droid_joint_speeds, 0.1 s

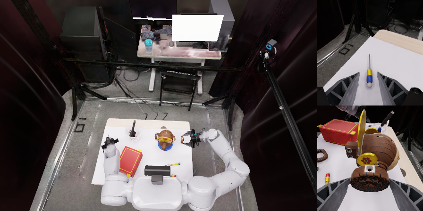R joints -44 -32 18 -72 39 -14 57, 419 -177 224, 12 81 -57, 99 -10 7, 58. L joints -88 73 83 -69 -28 17 15, 460 445 70, 69 38 -62, 48 -87 0, 28. Camera -105 -16 1518, 54 3 -84, 4 -100 -1

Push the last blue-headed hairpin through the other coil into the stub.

[-0.01, -0.21, -0.04, 0.30, -0.02, -0.09, 0.01, 0.79, 0.00, 0.00, 0.00, 0.00, 0.00, 0.00, 0.00, 0.65]
